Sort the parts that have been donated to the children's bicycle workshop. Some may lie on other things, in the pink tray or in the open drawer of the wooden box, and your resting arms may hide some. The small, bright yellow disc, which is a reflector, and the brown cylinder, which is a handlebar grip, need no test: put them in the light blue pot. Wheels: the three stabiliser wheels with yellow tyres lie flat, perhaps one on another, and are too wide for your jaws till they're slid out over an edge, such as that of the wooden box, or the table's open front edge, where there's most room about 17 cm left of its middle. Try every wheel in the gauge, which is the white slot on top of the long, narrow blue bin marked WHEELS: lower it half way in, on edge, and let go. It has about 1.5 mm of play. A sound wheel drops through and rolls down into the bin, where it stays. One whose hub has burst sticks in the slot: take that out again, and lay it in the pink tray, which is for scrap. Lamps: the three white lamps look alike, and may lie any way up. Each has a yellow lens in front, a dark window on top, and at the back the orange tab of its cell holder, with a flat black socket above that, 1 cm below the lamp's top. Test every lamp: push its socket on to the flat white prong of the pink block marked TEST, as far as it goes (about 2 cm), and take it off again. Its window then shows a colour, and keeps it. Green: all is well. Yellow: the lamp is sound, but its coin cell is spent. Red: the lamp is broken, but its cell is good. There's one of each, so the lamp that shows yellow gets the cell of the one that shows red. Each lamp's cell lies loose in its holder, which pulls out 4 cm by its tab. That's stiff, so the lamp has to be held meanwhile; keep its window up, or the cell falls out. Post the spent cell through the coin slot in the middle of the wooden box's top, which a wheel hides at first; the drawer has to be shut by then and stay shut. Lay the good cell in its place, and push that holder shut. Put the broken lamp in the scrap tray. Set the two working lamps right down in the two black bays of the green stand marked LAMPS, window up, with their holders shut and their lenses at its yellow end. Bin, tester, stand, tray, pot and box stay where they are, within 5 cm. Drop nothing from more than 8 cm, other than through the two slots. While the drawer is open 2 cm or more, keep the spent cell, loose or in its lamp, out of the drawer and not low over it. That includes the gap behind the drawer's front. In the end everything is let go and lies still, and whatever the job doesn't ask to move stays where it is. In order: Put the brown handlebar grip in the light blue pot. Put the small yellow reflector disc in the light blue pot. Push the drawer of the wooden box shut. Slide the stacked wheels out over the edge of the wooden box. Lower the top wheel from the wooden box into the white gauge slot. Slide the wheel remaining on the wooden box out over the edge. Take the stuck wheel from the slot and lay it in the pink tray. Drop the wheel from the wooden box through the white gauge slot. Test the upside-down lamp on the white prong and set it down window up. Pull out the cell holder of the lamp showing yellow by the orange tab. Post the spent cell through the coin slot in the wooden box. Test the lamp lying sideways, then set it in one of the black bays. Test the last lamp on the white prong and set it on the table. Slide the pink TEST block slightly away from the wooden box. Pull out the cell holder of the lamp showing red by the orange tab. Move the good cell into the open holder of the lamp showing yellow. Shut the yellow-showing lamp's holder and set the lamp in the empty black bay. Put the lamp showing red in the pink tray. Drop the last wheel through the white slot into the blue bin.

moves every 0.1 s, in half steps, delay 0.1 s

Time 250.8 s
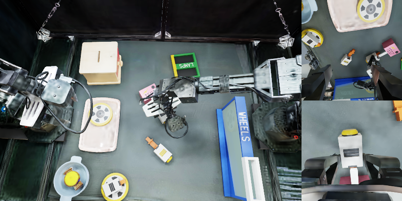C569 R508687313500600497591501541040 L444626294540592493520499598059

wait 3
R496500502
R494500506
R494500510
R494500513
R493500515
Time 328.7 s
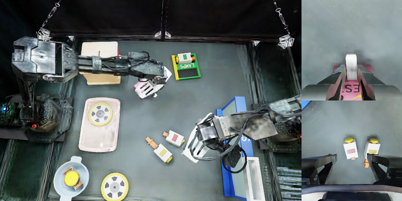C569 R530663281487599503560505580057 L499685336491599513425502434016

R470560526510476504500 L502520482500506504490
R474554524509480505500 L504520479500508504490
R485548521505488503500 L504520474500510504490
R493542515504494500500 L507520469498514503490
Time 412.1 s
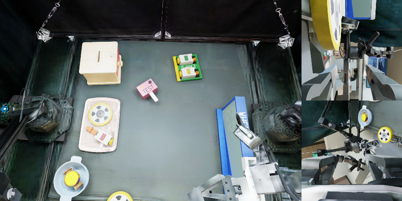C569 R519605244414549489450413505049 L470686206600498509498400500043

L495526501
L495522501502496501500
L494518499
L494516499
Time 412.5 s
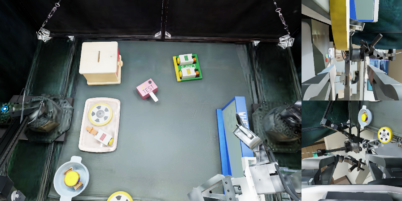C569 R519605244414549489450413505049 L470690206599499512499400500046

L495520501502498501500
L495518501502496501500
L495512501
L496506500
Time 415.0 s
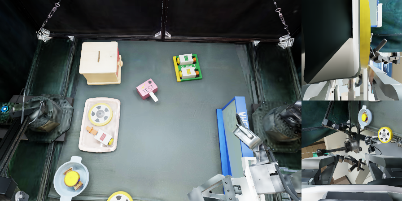C569 R519605244414549489450413505049 L470696213599499513500400497046

L513480517
L513480517494498499500
L512480519496498500500
L512480515494498499500
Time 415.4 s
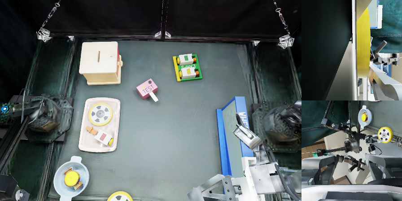C569 R519605244414549489450413505049 L471696216599499513500400497046

L511482509494498499500
L509482505494498499500
L506482501
L506482501
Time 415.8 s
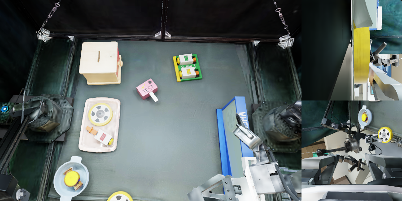C569 R519605244414549489450413505049 L472695217599499513499400497046

L506482501
L505482503
L505482503
L505486503
L505488503
L505488503
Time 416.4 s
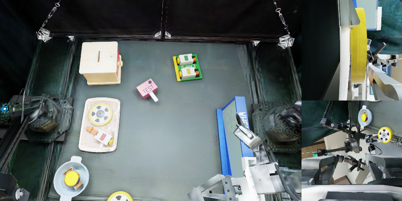C569 R519605244414549489450413505049 L472694217599499514499400498046

L505490503
L503492502
L503492502
L503492499
L503492499
L503492499
L502494501
L502494501
L502494501
L502496501
L502496501
L502496501
L502496501
L502496501
L502496501
hold
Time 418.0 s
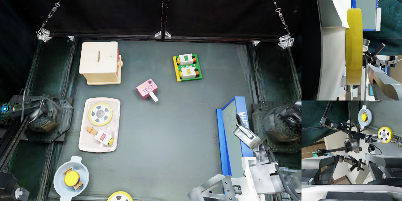C569 R519605244414549489450413505049 L472693217599499514499400499046

hold
hold
hold
L502500501500500500460
L502500501500500500460
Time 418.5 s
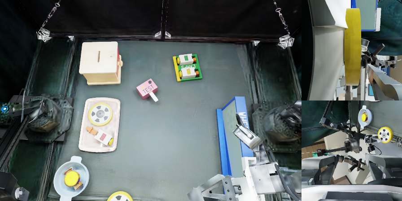C569 R519605244414549489450413505049 L472693217599499514499400499040

L500500500500500500467
L499500497500502500486
L498502499501502503487
L498502499502502501487
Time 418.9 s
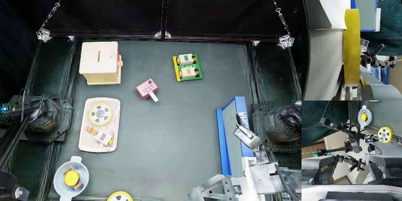C569 R519605244414549489450413505049 L472693217599499514499400499014

hold
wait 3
L501480498
L503460499499504497490
L501436498500506496490
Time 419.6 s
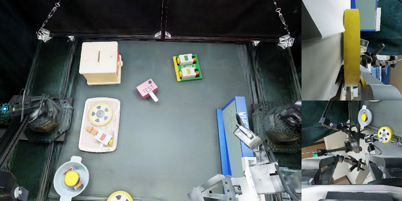C569 R519605244414549489450413505049 L472692218599499513499400499014

L503426499500506496490
L507420504501508494490
L512418512502508489490
L514432516502506489490
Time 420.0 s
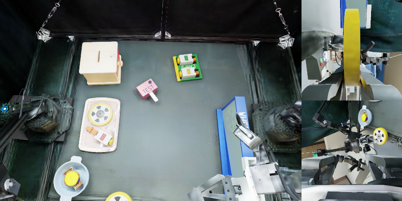C569 R519605244414549489450413505049 L473679218600496509496400500014

R494508499 L515430521503502488490
R487518499504498500500 L519426526505500484490
R479524499506498501500 L521420527504498482490
R485522502 L517442522504498486490
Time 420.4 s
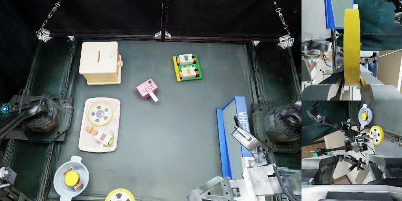C569 R518606243414549488451413504049 L476667222599488507488401499014

R475532506509500501500 L515442521506494483490
R466542505512500503500 L517434522508490479490
R459554505514500504500 L520420524508486475490
R471540506511500502500 L516442519504490482490
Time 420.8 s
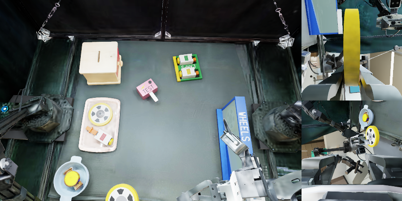C569 R514611243413548489452412498049 L479656226597477511478403495014

R471538506511500502500 L517440518503490480490
R466538505511498502500 L517434515504488479490
R465544504511498502500 L518430516504488479490
R474534508509500501500 L514448511502490485490
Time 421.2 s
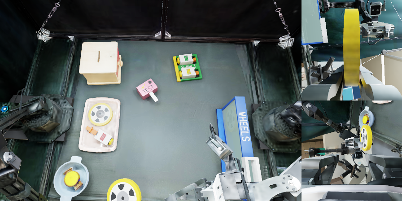C569 R508617242412547491454412492049 L482647230593466516467406490014

R478526505 L512456507501492487490
R479520508 L510460504501494487490
R479514508 L509462505500494488490
R479504508501502503500 L507466504501496491490
